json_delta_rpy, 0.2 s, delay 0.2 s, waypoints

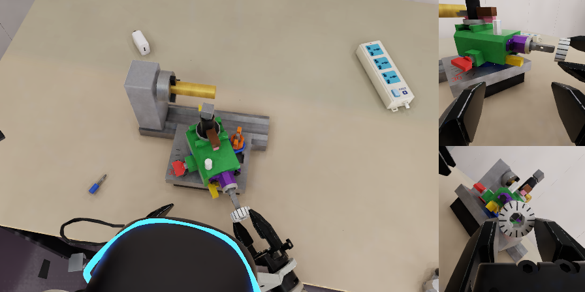R 226 -32 93, 65 73 20, 42 -57 71, 35. L 195 73 82, 89 -45 -1, -45 -89 1, 69. Camera 46 -38 710, 44 13 -89, 28 -96 0

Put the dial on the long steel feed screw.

{"right": {"position": {"x": 2.1, "y": 3.3, "z": 0.0}, "rotation": {"roll": 0.0, "pitch": -0.4, "yaw": 0.1}, "grip": 0.00}, "left": {"position": {"x": -0.3, "y": 0.4, "z": -0.2}, "rotation": {"roll": -0.1, "pitch": 0.2, "yaw": 0.2}}}
